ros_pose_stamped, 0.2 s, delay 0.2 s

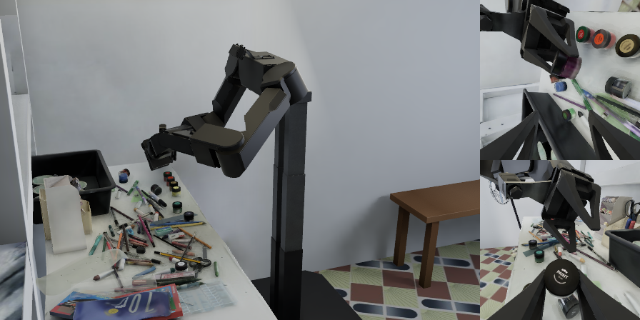R 495 -31 119, 26 97 3, 96 -26 4, 32. L 538 24 144, 6 -83 -55, -22 53 -82, 55. Base. Camera 834 1853 806, -30 -89 -34, -95 32 0
right_pose: {position: {x: 0.4954, y: -0.0307, z: 0.1187}, orientation: {x: -0.545, y: -0.436, z: -0.577, w: 0.424}}
right_gripper: {position: 0.0322}
left_pose: {position: {x: 0.5375, y: 0.0236, z: 0.1441}, orientation: {x: 0.112, y: -0.874, z: 0.473, w: 0.026}}
left_gripper: {position: 0.0550}
base: {forward: 0.0000, left: 0.0000, turn_left: 0.000}

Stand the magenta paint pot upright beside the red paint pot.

right_pose: {position: {x: 0.4834, y: -0.0722, z: 0.1112}, orientation: {x: -0.606, y: -0.435, z: -0.572, w: 0.342}}
right_gripper: {position: 0.0213}
left_pose: {position: {x: 0.5468, y: 0.0078, z: 0.1380}, orientation: {x: 0.208, y: -0.837, z: 0.505, w: 0.024}}
left_gripper: {position: 0.0560}
base: {forward: 0.0000, left: 0.0000, turn_left: 0.001}
